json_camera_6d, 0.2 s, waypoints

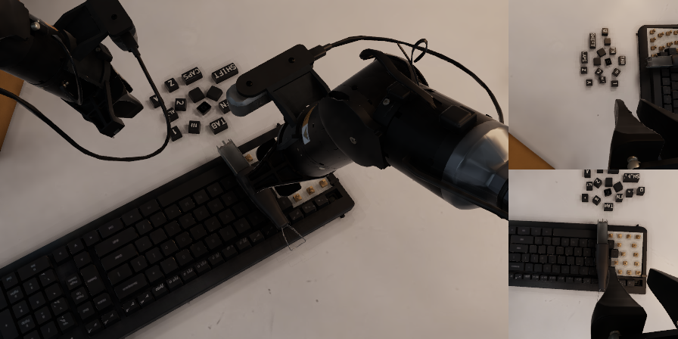R 39 -10 636, -20 16 97, 83 -49 25, 41. L -146 -80 679, 41 21 89, 50 76 -41, 21. Camera 674, -2 -45 -89
{"right": {"position": [0.039, -0.010, 0.636], "rotation": [-0.511, -0.859, 0.031, 0.835, -0.488, 0.255], "gripper": 0.041}, "left": {"position": [-0.146, -0.080, 0.679], "rotation": [0.763, -0.613, -0.206, 0.502, 0.762, -0.409], "gripper": 0.021}}

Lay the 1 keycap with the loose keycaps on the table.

{"done": true}
